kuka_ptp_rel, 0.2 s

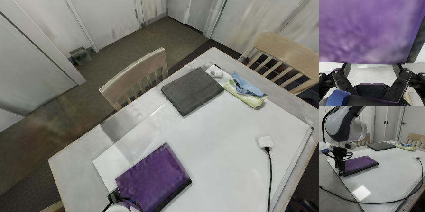R joints 27 54 4 -85 11 146 117, 618 399 7, 2 20 -98, -99 12 1, 88. Camera 655 194 544, 34 -29 -89, -65 -76 0

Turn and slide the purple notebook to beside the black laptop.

PTP_REL {A1 -1.00, A2 -1.77, A3 -0.05, A4 -3.16, A5 -0.39, A6 0.66, A7 -2.53}
GRIP(88.2)
